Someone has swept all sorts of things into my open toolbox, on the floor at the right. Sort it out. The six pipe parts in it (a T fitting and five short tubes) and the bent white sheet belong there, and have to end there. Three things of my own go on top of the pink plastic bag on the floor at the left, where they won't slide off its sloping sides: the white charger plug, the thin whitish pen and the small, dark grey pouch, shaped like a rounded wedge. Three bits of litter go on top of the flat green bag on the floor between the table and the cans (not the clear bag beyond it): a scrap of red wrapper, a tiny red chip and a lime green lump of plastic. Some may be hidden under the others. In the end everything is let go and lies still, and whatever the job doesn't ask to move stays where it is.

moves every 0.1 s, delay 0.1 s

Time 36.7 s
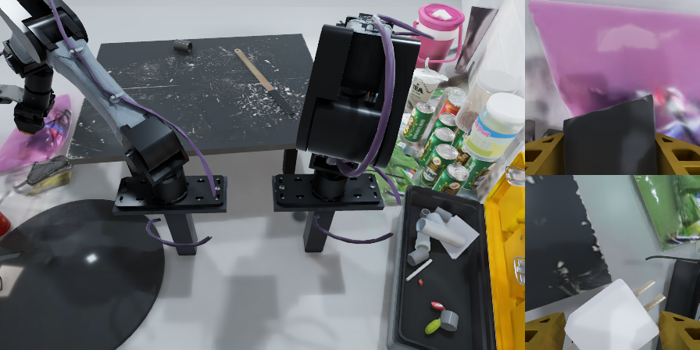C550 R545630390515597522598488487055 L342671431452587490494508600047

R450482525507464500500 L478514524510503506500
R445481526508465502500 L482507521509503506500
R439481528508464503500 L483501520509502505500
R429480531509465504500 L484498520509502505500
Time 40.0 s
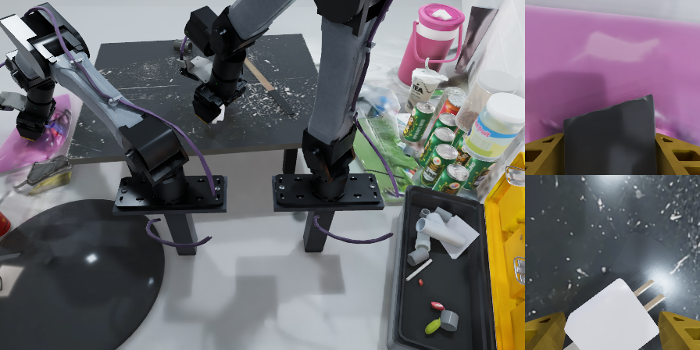C550 R473636411476594525558493581055 L336679436448585499497499600047

R499499499 L499498500
L500498500
L499497500
L499498500
L499498500
R499499499501500500514 L499498500500500501514
R500499499501500500510 L499497500500500501510
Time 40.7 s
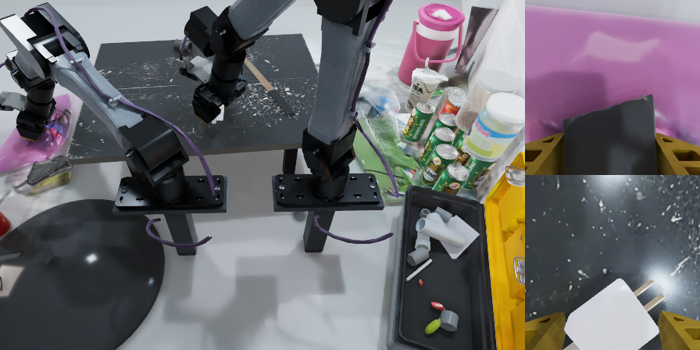C550 R473637411475594525558493581057 L336679436448585499497499600049

R500498500501500500505 L500498500499500501505
R501497502
R501497502
R500497502 L500498499
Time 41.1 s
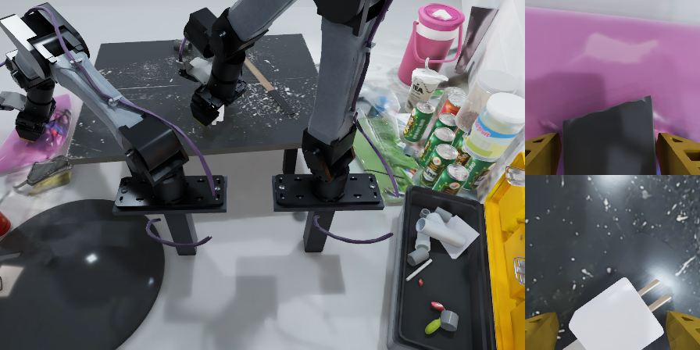C550 R473637411475594525557493582065 L336678437448585499497499600057

R501497502
R507485496498501497500 L495484503501500502500
R513474491495501494500 L490469507503500504500
R532459485494506493500 L487457511505500506500
R547446484494511493500 L484444514506500508500
R567453479493518492500 L482435516507500509500
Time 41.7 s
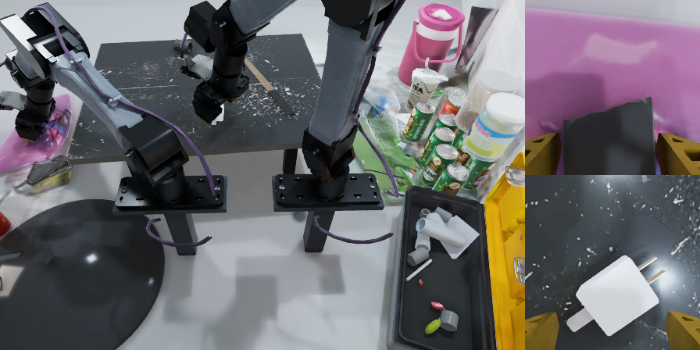C550 R477631408479595522557494582065 L336678437447585499497499600057

R581466476491524491500 L480427517508500510500
R588483470489529489500 L491418512507501509500
R593496464487533488500 L503414506506501508500
R590504461485536489500 L528415495504503505500
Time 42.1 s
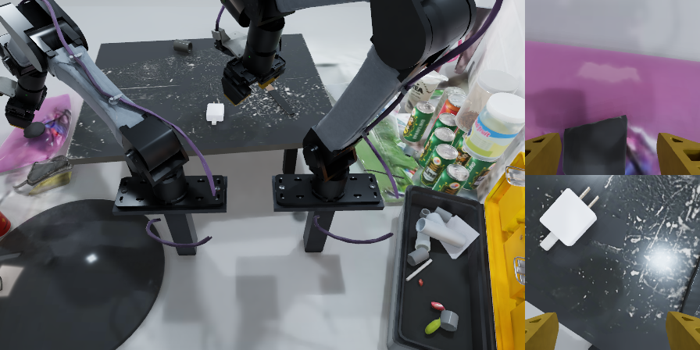C550 R496619404484596524574495567065 L333665440443582504497494600057

R586505462486539490500 L547420487502505504500
R576505465487540491500 L564434483501508503500
R568505466488540492500 L572443484501509503500
R560506467488541494495 L575453482501511502500
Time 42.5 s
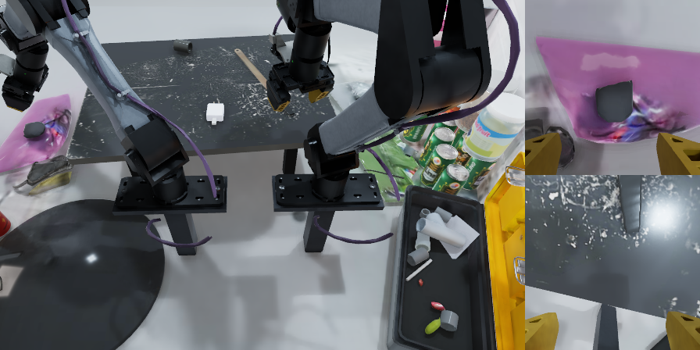C550 R520620397497598518594497533065 L348646433443582506501494600057

R556506468489541495495 L576458479500511501500
R551505468490541496494 L576461476500512501500
R547505468491540496500 L578464475500513501500
R542505467491540497494 L580468473499514500500
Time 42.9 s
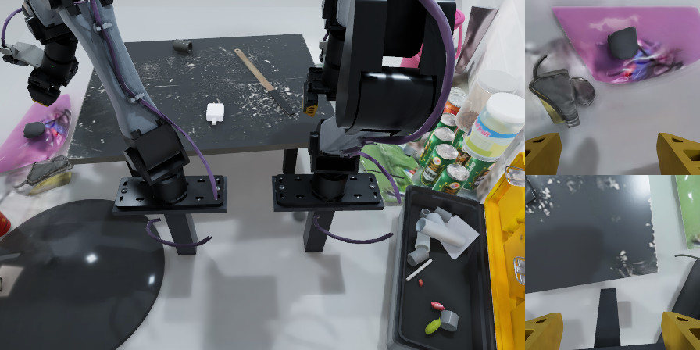C550 R535621392503599512600497496059 L370637427445583510511496599057

R540505467491540498500 L581472470498516499500
R537506466491541498494 L583477466497518498500
R536507465491541499500 L586483461494519497500
R533508464492541499494 L587487459493523496504
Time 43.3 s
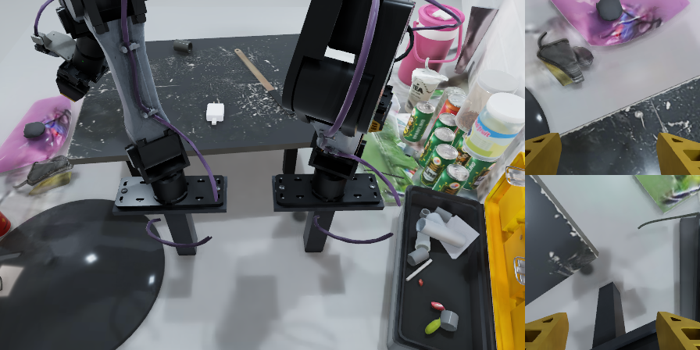C550 R550623385508599506586496450051 L397626419447582521530495595057

R533509464493541499495 L586490457491525496500
R531509463494541498494 L584493455491529497500
R531510463495541497500 L583495455490532498500
R530511461496541496494 L578499457490536499500
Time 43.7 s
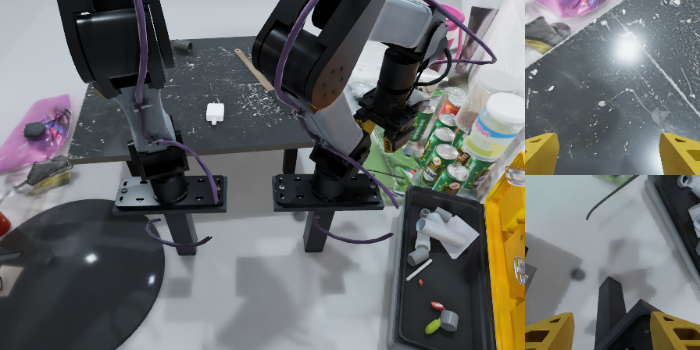C550 R560627375507600498557495418044 L424618412455582535556495582060

R529512459496541496495 L572501460490537499500
R528513456496542495494 L564506464491537500500
R528514455495542494500 L560509468492538501500
R529517451495542493494 L557511474494538502500
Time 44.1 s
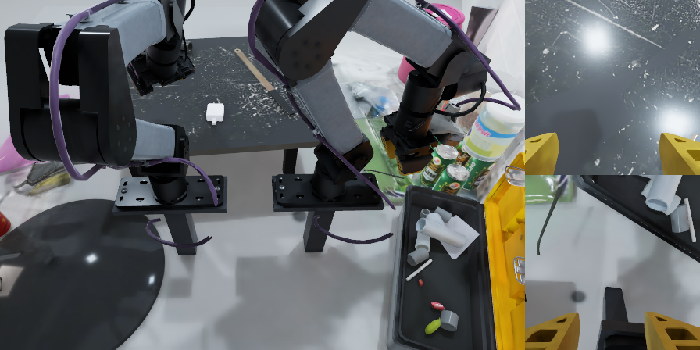C550 R568631363508600495516493402036 L449613406474582551586496552060

R530518449495542492495 L556511480496539502500
R531522443494541491494 L552518489497535501500
R532524440493541491500 L549523496499532501500
R530529440492536492500 L531531504499521501500
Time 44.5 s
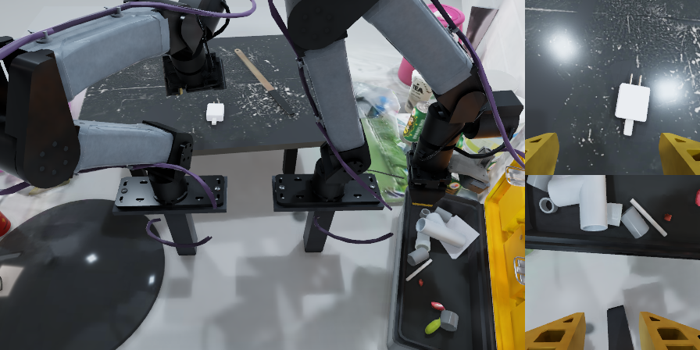C550 R576638349509599489473492404029 L468614403496583556599497513060

R528531443492531492500 L517532510500512500500
R524532451492523493500 L504527510501504500500
R521532456492518494500 L500522508
R515533466493512496500 L499515504502501499500
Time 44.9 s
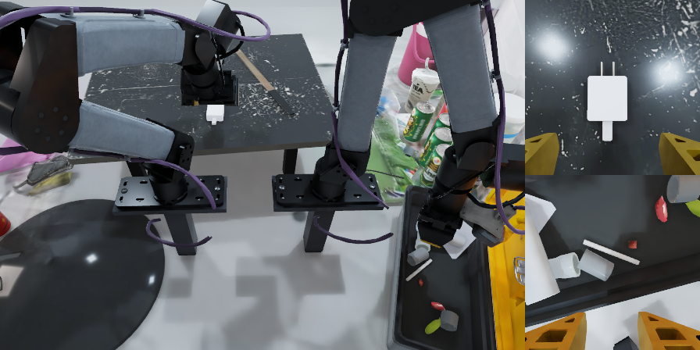C550 R583650335508598484446490416028 L474624405500585552600500500060

R510534473494508497500 L497512500501500500500
R505532479494505499500 L498508499
R501531482495503500500 L498508497
R499526484495502501500 L497507496
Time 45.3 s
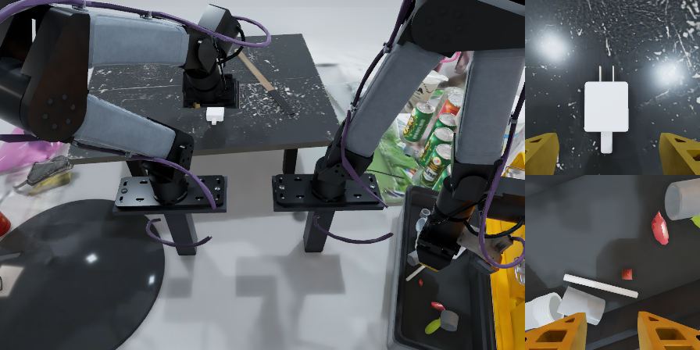C550 R585662329508598482440490420028 L474626406500585553600500500060

R498523485496502502500 L497507495
R496517487496502502500 L497507495
R495513489496502503500 L496507494
R495509490497502503500 L496507494
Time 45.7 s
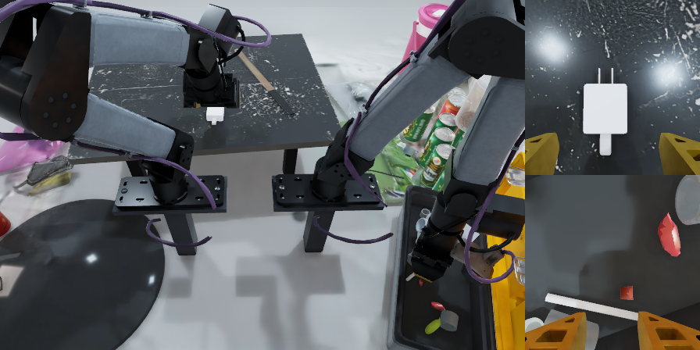C550 R585669328507598482440490421028 L474626407500585553600500500060

R493507491497502504500 L496507494
R493505492497502504500 L496507494
R494503492497502504500 L496507494
R494502493497502503500 L497505495
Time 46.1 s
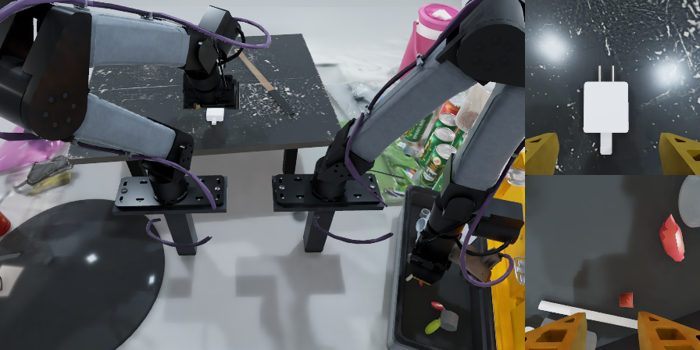C550 R585671327507598482440490421028 L473627406500585552600500500060

R494501493497502504500 L499501499
R493501493497502504500
R492502493497502504500
R492502493497502504500
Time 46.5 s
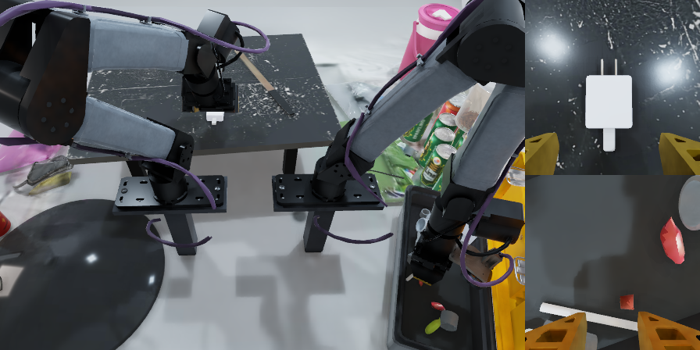C550 R585671327508598481440490421028 L473628405500585552600500499060

R492502493497502504500
R492502493497502505500
R491502493497502505500
R492502494498502504500
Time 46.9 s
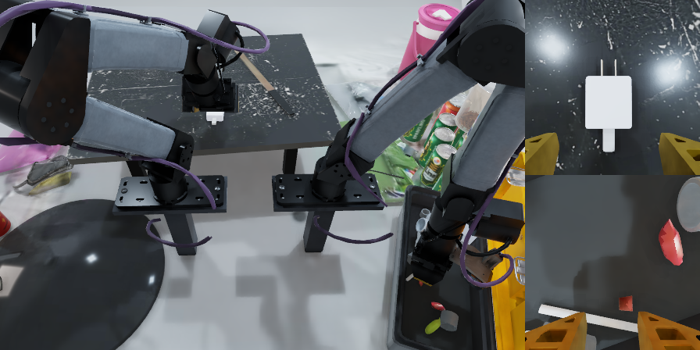C550 R585671327508598481440489421028 L473628405500585553600500499060

R493501495498502504500
R494501495498502504500
R494501496498502504500
R494501496498502504500
R494501496499502504500
R494501496499502504500
R494501496499502504500
R495501496499502503500
R495501496498502503500
R496501496498501503500
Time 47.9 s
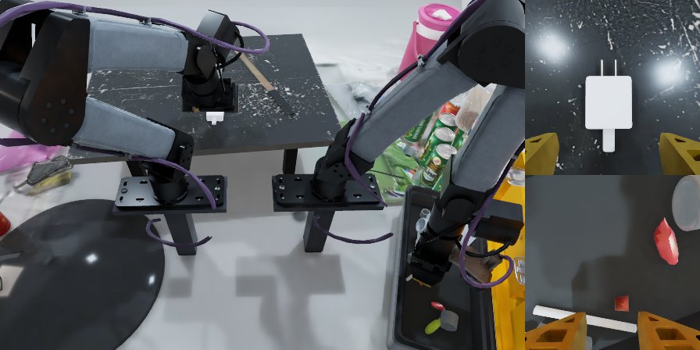C550 R585671326507598480439488421028 L473628405500585553600500499060

R496500497499501503500
R497500497499501503500
R497500497
R497500497
R497500497
R497500497
R497500497
R497500498
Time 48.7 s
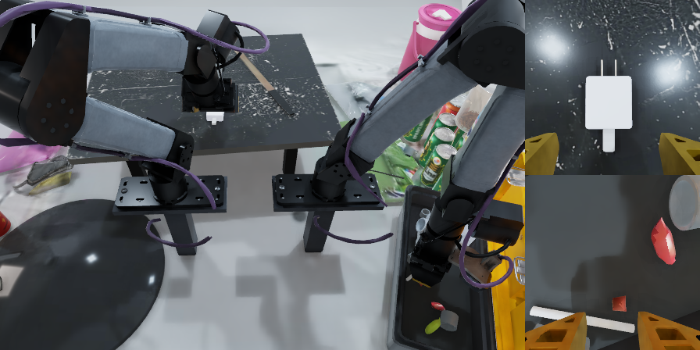C550 R584671326506598480439488422028 L473628405500585553600500499060

R497500498
R497501499
R498501500
hold
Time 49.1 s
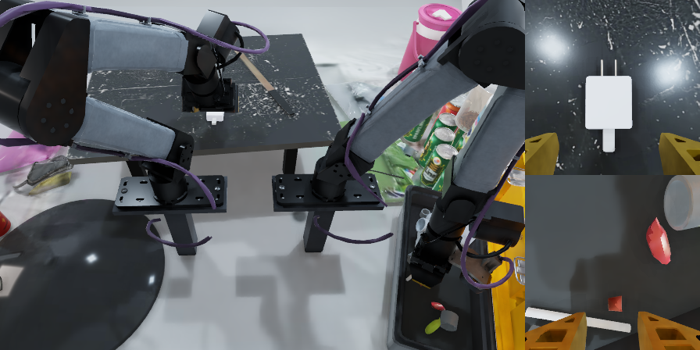C550 R584671325505598479439486422028 L473628405500585553600500499060

hold
hold
R499501499 L501502506501501499508
R497502499499500499500 L502504512502501498508
R497503499 L502509512502501499505
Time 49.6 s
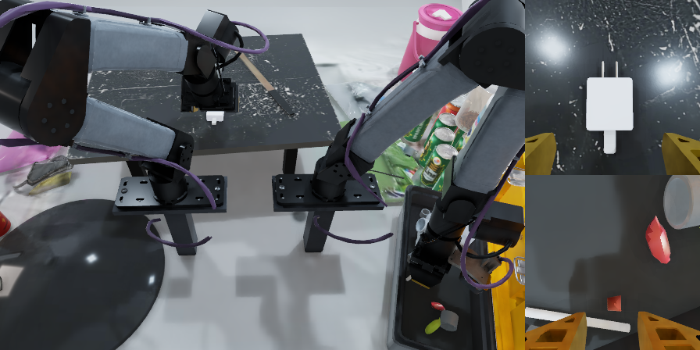C550 R584671325504598479439486422028 L473628406500584554600500500066

R497504498 L504512511
R497506499 L505512507499502499500
R498507499 L504509506
R499507499 L506505506500501497500
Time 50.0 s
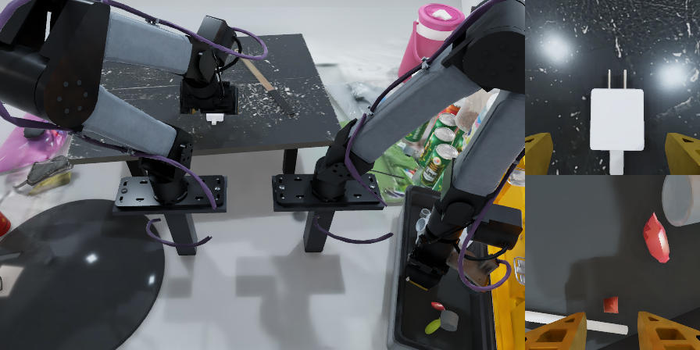C550 R583673325503598479439485422028 L472632408498584554600502501068

R500506498 L506506505500502497500
R501506497 L505508504499502498500
R502506497 L505508504
R501506498500500499500 L505508504
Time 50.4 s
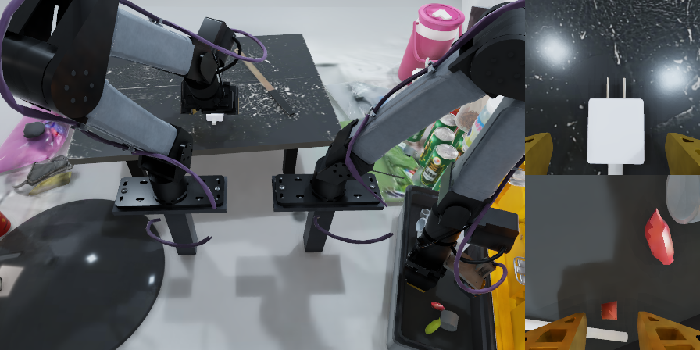C550 R582675325503598479439485422028 L472633410499584554600501501068

R500505499 L505508504
R500503499 L504508502
R500502500 L504508501498501498500
R499503500 L504506500498501498500
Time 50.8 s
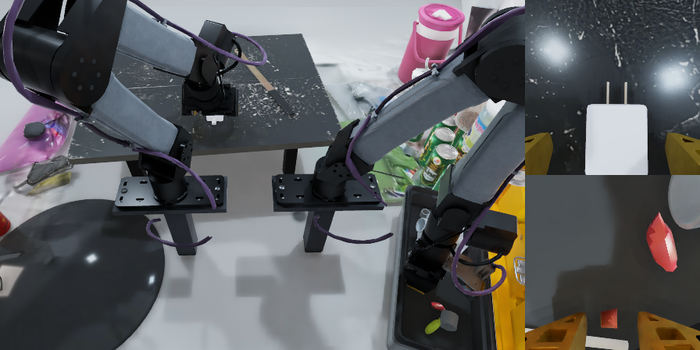C550 R583676324503598479439485422028 L472635411499584554600501501068

R499503500 L504505500498501498500
R499503500 L504503500498501498500
R499503500 L504503499498502498500
R499503500500500499495 L504504499498502498495
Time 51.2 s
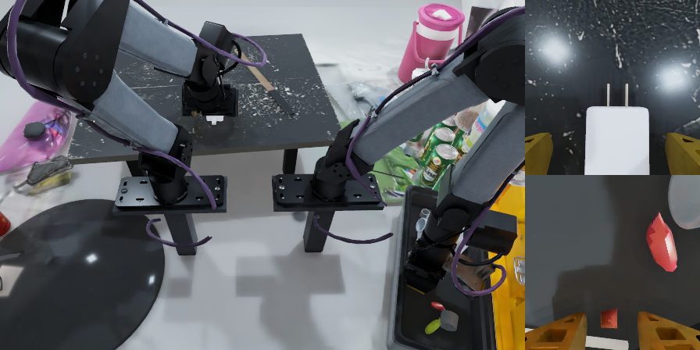C550 R583676324503598479439485422028 L472636411499584554600501501068

R499503500500500499495 L505503499498502498495
R498502500500500500492 L505503499498501499492
R498502500500500500492 L505503499498501499492
R498502500500500500492 L504503499498501499492
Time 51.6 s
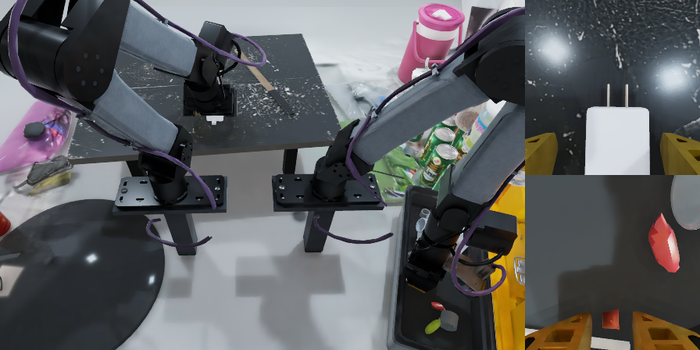C550 R583676324504598479439486422020 L472636411499584554600501501060

R499502499500500500492 L503502499498501498492
R499502499499500499493 L504502499498501498492
R500501499499500499494 L505502499498501498492
R499501499499500499495 L505502499498501498492
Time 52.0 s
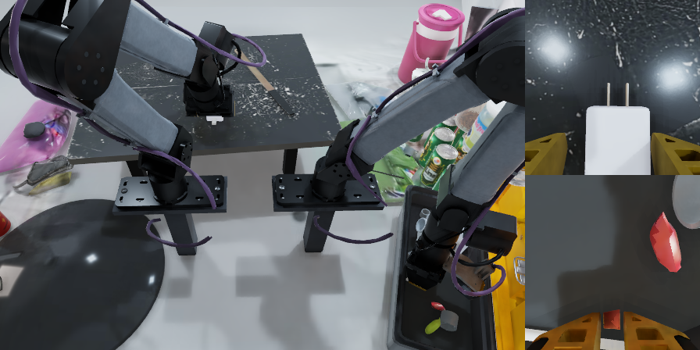C550 R583676325504598479439486422010 L472636411499584554600501501048

R498501499499500500495 L505502499498501498492
R498501499499500500495 L504502499498501499492
R498501499500500500506 L504502499498501499492
R498501499 L504502499499501499492
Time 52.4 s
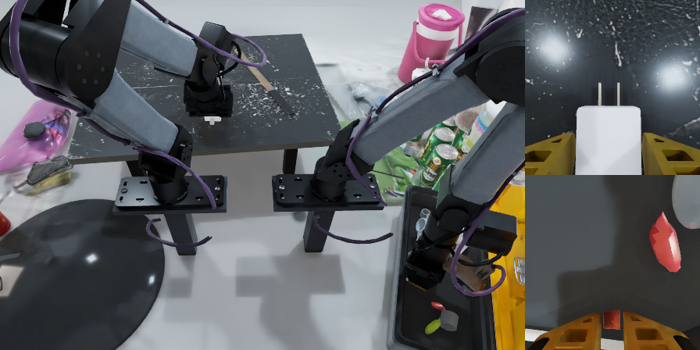C550 R583676325504598479439486422010 L472636411499584554600501501038

L504501499499501499495
L503501500499501499495
L503501500499501499506
L503501500
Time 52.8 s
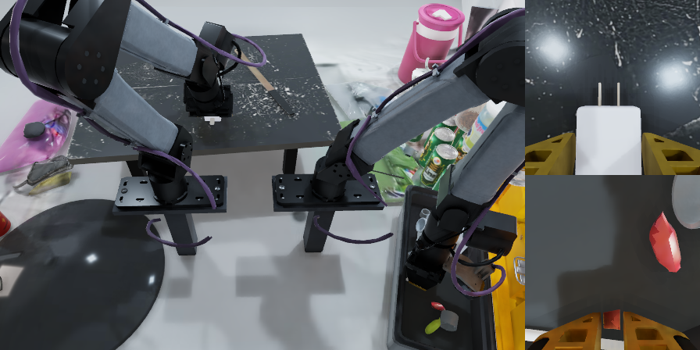C550 R583676324504598479439486422010 L472636411499584554600501501038

L504502499
R498501499 L504501499
R498501500 L504501499
R498501500 L503501500
R498501500 L503501500
R498501500 L503501500
R498501500 L504501499
R498501500 L504501499
R498501500 L504501499
L503501500
R498501501 L503501500
R495498503500500501500 L501501494496500500500
R492495505501500503500 L499500488494500501500
R489486507501500504500 L497490482493499501500
R487476510502500505500 L496479477492499502500
R488464511501500504500 L479465485496488500500
R490457511501501503500 L462454498501477499500
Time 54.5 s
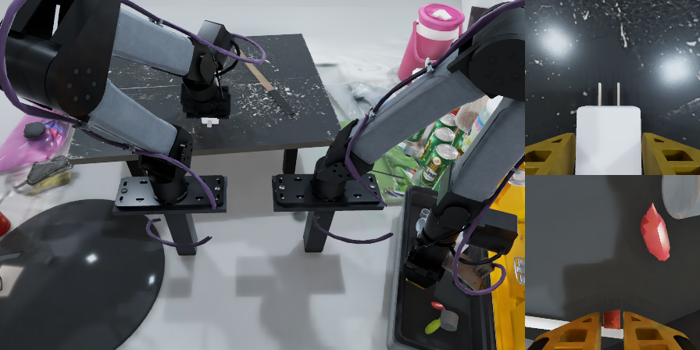C550 R581673325502598480439485422010 L471634407498586550600502501038

R491453524499494499500 L443459512503467499500
R489452537497486496500 L433469519504462499500
R489462550496475495500 L426482523503462500500
R492472553496470495500 L423487526503462501500
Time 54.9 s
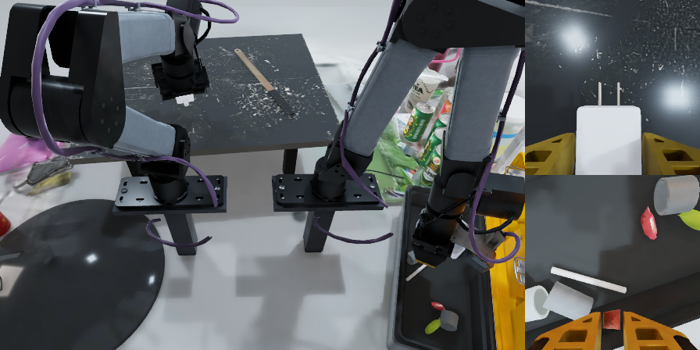C550 R582658331511597477446486417010 L453623411483584551594498534038

R495484552496466497500 L423490531504466501500
R497489551496464498500 L425487536507469502500
R502492552496463498500 L427487538508474504500
R506493554497463498500 L428488538508477504500
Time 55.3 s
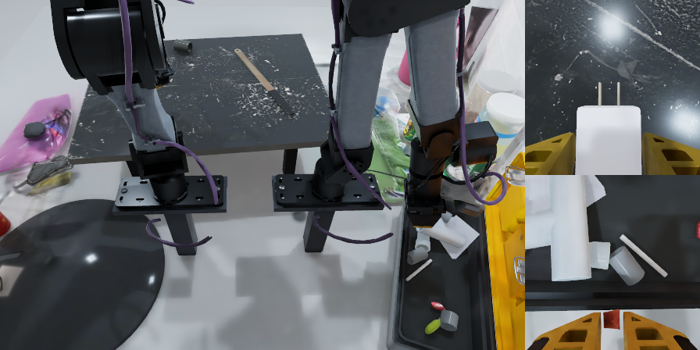C550 R582653348523595480480485403010 L429625416467587536575501566038

R508495558497463498500 L429492536507479504500
R511496562498463498500 L429494533506481504500
R515498570498463500500 L430497533505483504500
R521497578499463499500 L430499533504484504500
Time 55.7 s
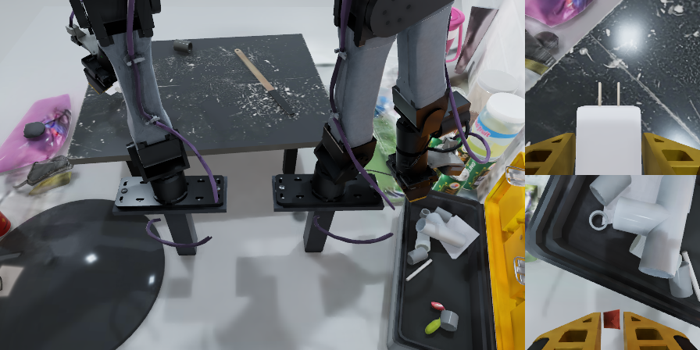C550 R581654366527595487521481404010 L408627424460587529559501581038

R522499584500464499500 L430502533504486504500
R518501586501466500500 L431505531504487504500
R513504586501469501500 L433510530503488504500
R509506587501471502500 L436514530502490503500
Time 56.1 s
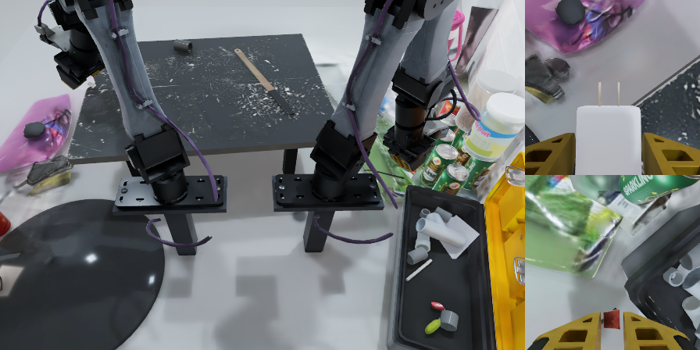C550 R587657389528596494556479420010 L388631432455586524547500588038

R504509587501473503500 L439518530502491503500
R499512586500475505500 L441521528501492503500
R496517580500478505500 L443525527501492502500
R493520576500480506500 L445528526501493502500
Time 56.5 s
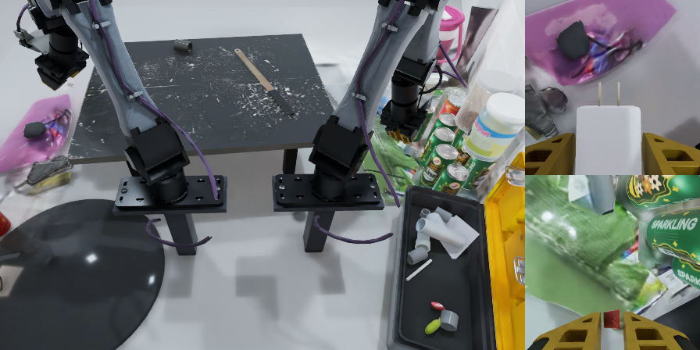C550 R592661417529596502575478438010 L370639441453586521540500591038

R492526562501484505500 L449531523500494501500
R492530553501487504500 L454535520499494500500
R491531533502492504500 L458538518498495499500
R492530521503495503500 L462540516498496499500
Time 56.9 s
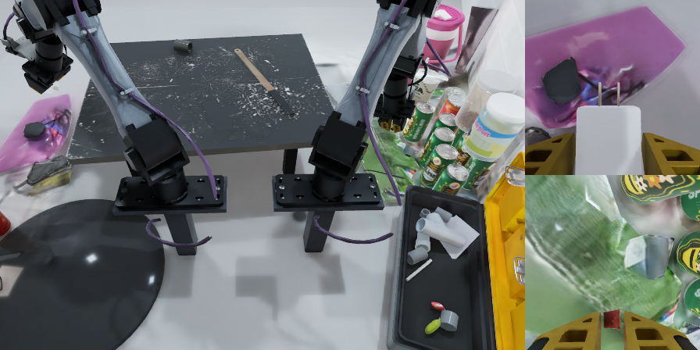C550 R593671434526596504584479450010 L353649450451585520536499593038

R493522513503497503500 L469542513498496499500
R495516515504497502500 L473543510498496499500
R496509517505497501500 L479540507498497499500
R497505518505498501500 L482538505498497499500
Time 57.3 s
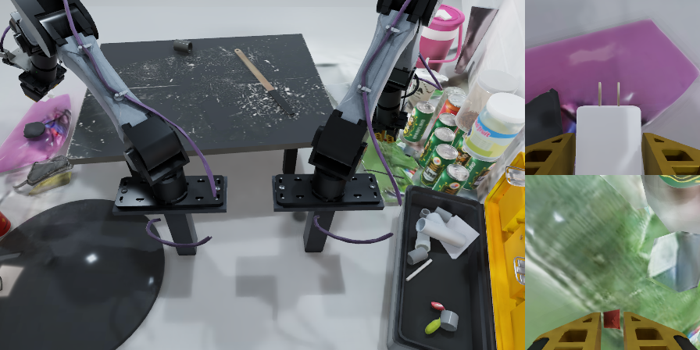C550 R591681433523597500585480452010 L343661457450584520534498594038

R497501518505498501500 L489535501498498499500
R497499517505498501500 L493534499
R496497517505498501500 L499529496
R496497516505498501500 L499524496
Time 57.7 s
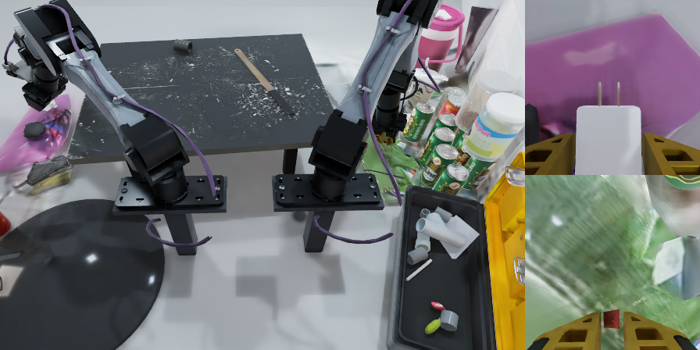C550 R591682434524597501585480452010 L340671458450585518533499594038

R495497516505498501500 L497514498
R495497515505498501500 L495508500
R495497515504498502500 L496507500
R495497514504498502500 L496507499
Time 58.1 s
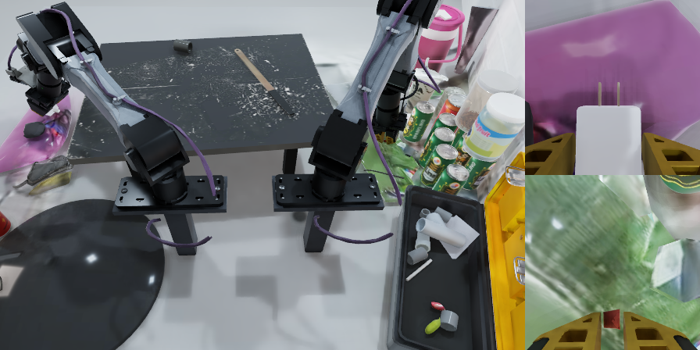C550 R592682434524597502585480452010 L341674457451585518533499594038

R494497514504498502500 L496508499
R494497514504498502500 L496508499
R494497514504498502500 L496508499
R494497514504498502500 L496508499
R494497514504498502500 L496508499
R495497513504498501500 L496508499
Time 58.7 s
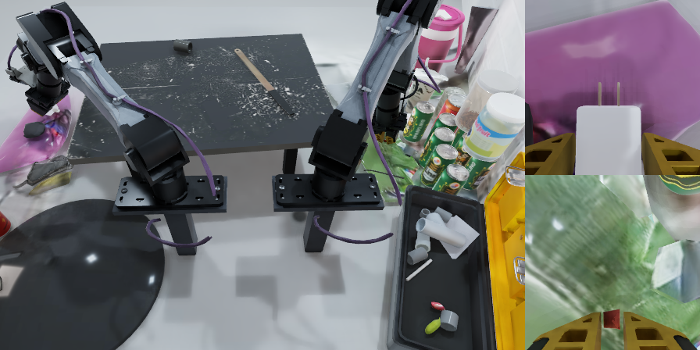C550 R592682434524597502585480452010 L340674457451585518533499594038

R497498510503499501500 L497508499
R499499506 L497507498
R501498504 L497503499
R501499503 L496499500
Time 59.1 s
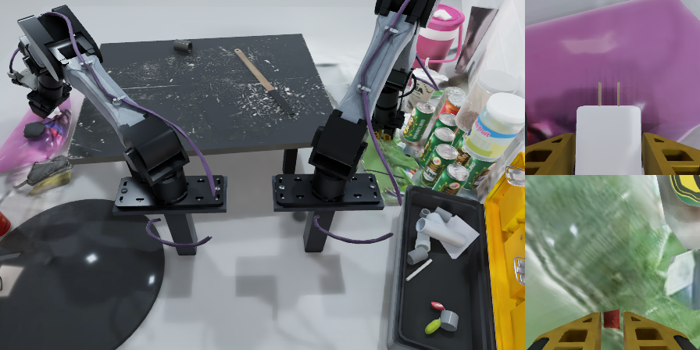C550 R590682437523597505587482453010 L341676457451586517533500594038

R501499502 L496499500
L496499500
L496499500
L496499500
L496499500
L496499500
L497499500
L497499500
L499500499
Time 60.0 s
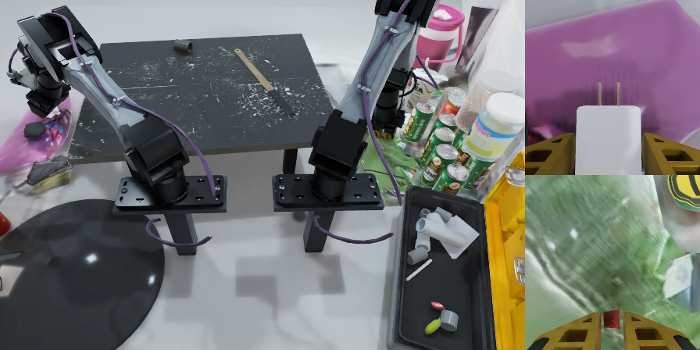C550 R591682437523597505586482453010 L340676457451585518533499595038

hold
hold
hold
R500500500500500500514 L500500499499499500514
R500500500500500500510 L500501499499499500510
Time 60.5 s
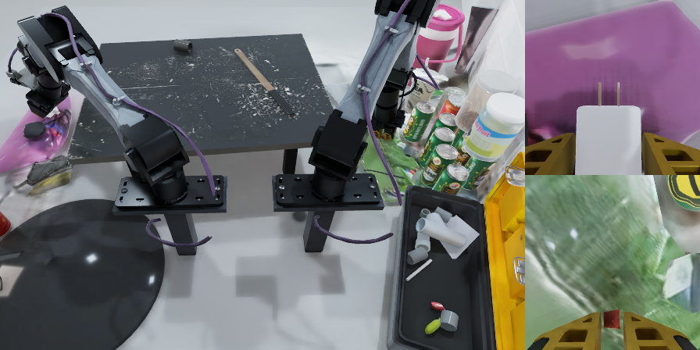C550 R591682437523597505586482453012 L339676457450585518532499595040

R500500500500500500506 L500501499500499500506
L501502499
L502503498
L503504498
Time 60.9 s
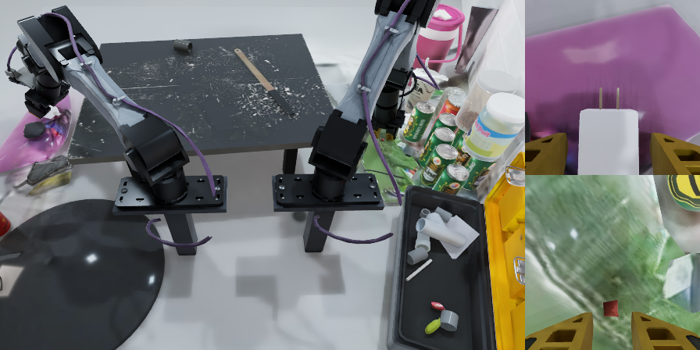C550 R591682437523597505586482453020 L339675458449584518532499595048

L503504498
R498484497499500501500 L499488502501500500500
R496469495498500502500 L495473506503500502500
R494453478499504502500 L491459509505500504500
R493437462502508503500 L488446513506500506500
R488440439502513504500 L486435515508500507500
R487453424501517505500 L485426517509500508500
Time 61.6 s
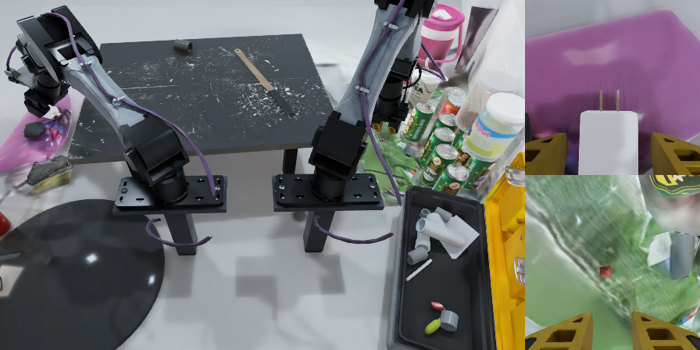C550 R589670432522597506585484450020 L338674458449584518532499595048

R483469413499520507500 L493415513508503508500
R478477410498521508500 L502412508506505506500
R476479411499524508500 L524415495503510504500
R476479413500527508500 L541423486501515502500
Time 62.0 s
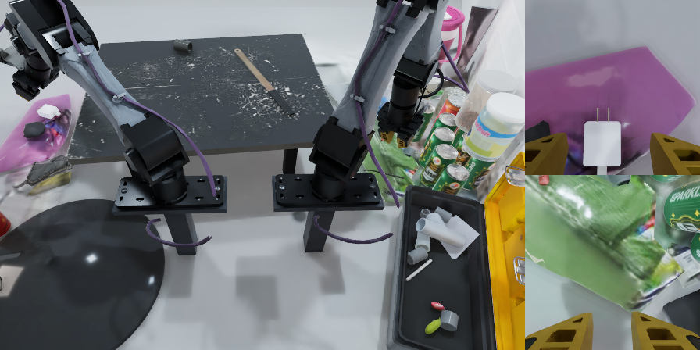C550 R585659406518598502573488433020 L337657459444580523532496595048

R476482414500531508500 L559438477499519500500
R474484415500534509500 L564445477500521500500
R474488420500536509505 L568453477500522499500
R473490426500537509505 L571457479500524499500
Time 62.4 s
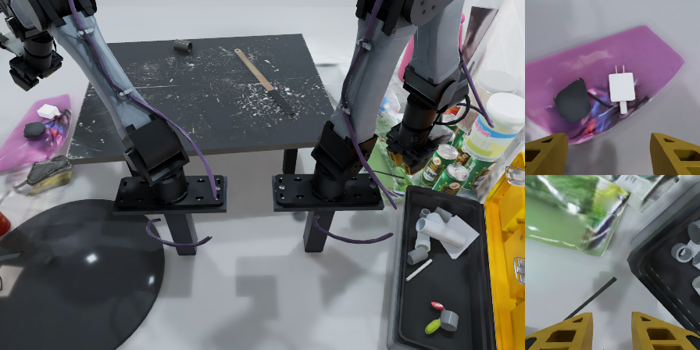C550 R582653380514599499545493411021 L352642447449582524542500591048

R474492434501537508505 L574459479500525498500
R474494439501536508500 L576461476500525498500
R476495441501535508500 L576464473500525498506
R478496443501534508500 L578467471500525497506
